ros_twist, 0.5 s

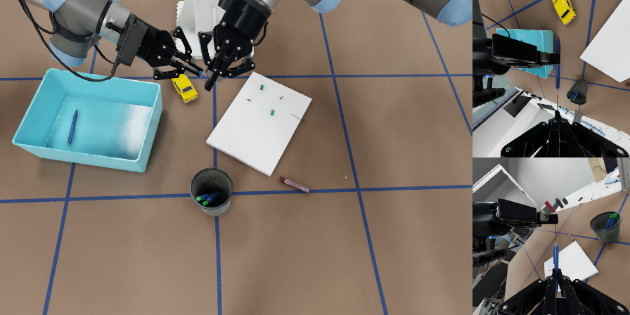R 362 -46 228, 21 84 -49, 55 -52 -65, 9. L 459 -17 300, 57 -51 -65, 21 85 -49, 0. Camera 847 -9 802, -41 7 -91, 6 100 5

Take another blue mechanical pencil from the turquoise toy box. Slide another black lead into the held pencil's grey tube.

right_twist: {linear: {x: 0.000, y: 0.000, z: 0.000}, angular: {x: 0.00, y: 0.00, z: 0.00}}
right_gripper: {position: 0.000}
left_twist: {linear: {x: -0.002, y: -0.004, z: -0.005}, angular: {x: 0.00, y: 0.03, z: -0.02}}
left_gripper: {position: 0.000}
